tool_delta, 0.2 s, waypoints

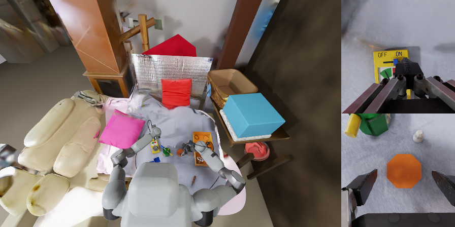R 136 1268 565, -44 87 24, 48 0 88, 87. L -141 1252 712, -9 94 33, 96 0 28, 0. Camera 1330, 1 76 65, 100 -2 0

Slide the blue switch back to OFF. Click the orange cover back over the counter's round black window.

R500500500500500500501 L498499503500500500500
